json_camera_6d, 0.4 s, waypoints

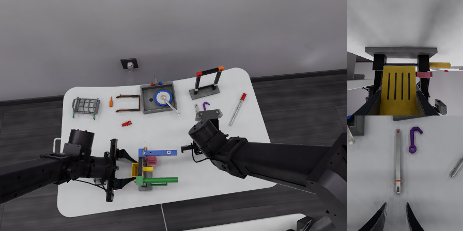R 103 77 721, -7 -11 99, 99 -13 5, 27. L -112 166 664, 77 22 60, -2 -93 38, 40. Camera 743, 0 -37 -93
{"right": {"position": [0.103, 0.077, 0.721], "rotation": [-0.125, -0.985, -0.121, 0.990, -0.132, 0.051], "gripper": 0.027}, "left": {"position": [-0.112, 0.166, 0.664], "rotation": [-0.642, 0.303, 0.705, -0.025, -0.927, 0.375], "gripper": 0.040}}

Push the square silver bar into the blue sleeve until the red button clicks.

{"right": {"position": [0.100, 0.072, 0.758], "rotation": [-0.126, -0.985, -0.122, 0.990, -0.133, 0.053], "gripper": 0.026}, "left": {"position": [-0.112, 0.166, 0.664], "rotation": [-0.642, 0.302, 0.705, -0.025, -0.927, 0.375], "gripper": 0.000}}
